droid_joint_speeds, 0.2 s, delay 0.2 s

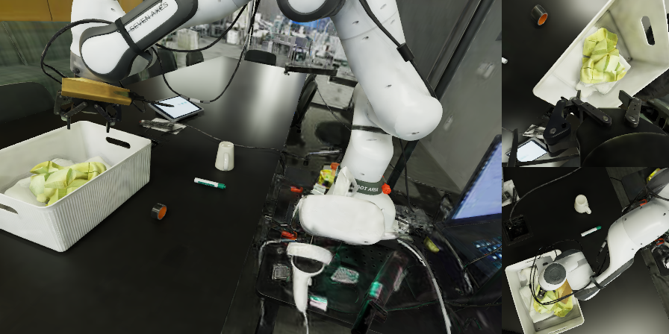R joints 20 39 -9 -89 6 143 53, 758 161 229, 27 3 -96, 66 72 21, 88. Camera 170 660 575, 18 -83 -53, -95 -29 14

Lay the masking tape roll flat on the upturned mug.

[0.06, -0.24, 0.01, -0.49, -0.10, 0.29, -0.18, 0.00]
